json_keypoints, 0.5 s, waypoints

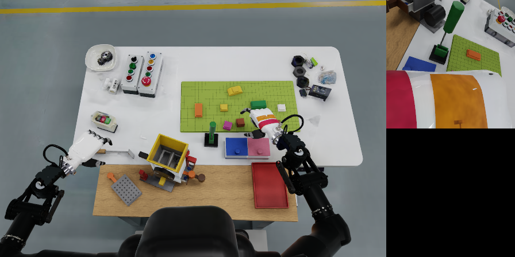R 516 -195 146, 9 79 -61, 92 17 35, 73, tips -72 95 181, -79 191 199, -69 120 145, -87 120 134, -108 124 127. L 394 312 140, 3 -51 -86, 92 -32 22, 64, tips -1 127 174, 2 211 182, 17 144 132, 32 153 122, 53 161 116. Camera 19 -29 1207, 41 2 -91, 2 -100 -2
{"right": {"points": [505.8, -289.5, 219.6, 473.3, -203.0, 129.9, 559.0, -186.8, 163.0], "thumb": [-72.4, 95.3, 181.3], "index": [-78.9, 190.9, 198.8], "middle": [-69.2, 119.9, 144.6], "ring": [-87.2, 119.6, 134.3], "little": [-108.0, 124.3, 126.6]}, "left": {"points": [389.9, 372.7, 243.1, 432.1, 298.5, 148.9, 355.1, 325.6, 130.3], "thumb": [-1.1, 126.7, 174.2], "index": [1.5, 210.6, 181.9], "middle": [16.6, 143.7, 131.8], "ring": [32.3, 152.7, 122.3], "little": [53.1, 161.3, 116.1]}}

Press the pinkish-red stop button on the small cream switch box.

{"right": {"points": [500.1, -269.7, 224.8, 467.8, -174.7, 146.1, 548.2, -162.6, 175.1], "thumb": [-72.3, 97.0, 181.4], "index": [-79.3, 188.3, 199.4]}, "left": {"points": [412.9, 382.9, 235.8, 458.3, 314.3, 141.0, 389.6, 334.6, 122.3], "thumb": [-1.0, 129.6, 173.7], "index": [2.4, 206.6, 182.7]}}
